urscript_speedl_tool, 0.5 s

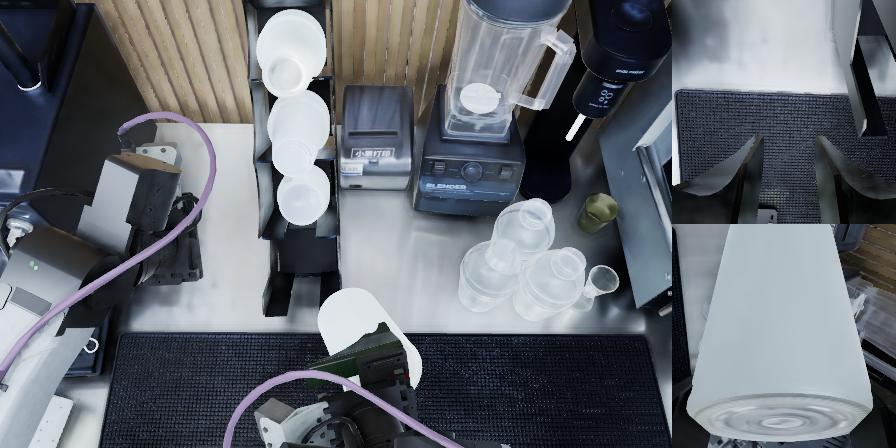R 41 642 147, -19 64 74, -15 -76 63, 75. L -207 651 282, 2 81 59, 100 -5 2, 32. Camera 948, -1 89 45, 100 2 0

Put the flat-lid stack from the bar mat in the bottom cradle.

speedl(in_tool([0.073, 0.026, 0.049, 0.04, -0.06, 0.06]), a=5) # right
rq_move(151) # right
speedl(in_tool([0.058, -0.055, -0.017, 0.02, 0.04, -0.09]), a=5) # left
rq_move(161) # left
